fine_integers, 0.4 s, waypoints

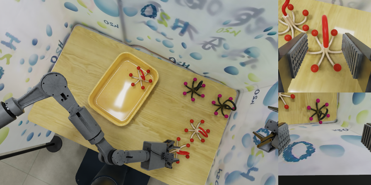R 474 -384 394, 31 2 -95, 95 -3 30, 81. L 254 -225 152, 20 -67 -72, -96 -28 0, 43. Camera 316 -22 969, 15 6 -99, 39 -92 0
47421,-38445,39377,20949,20334,3483,8060,25397,-22471,15159,20433,-15401,8305,4344

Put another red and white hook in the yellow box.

47416,-38450,39365,20951,20336,3477,8060,26053,-24722,12679,20441,-15402,8305,4540
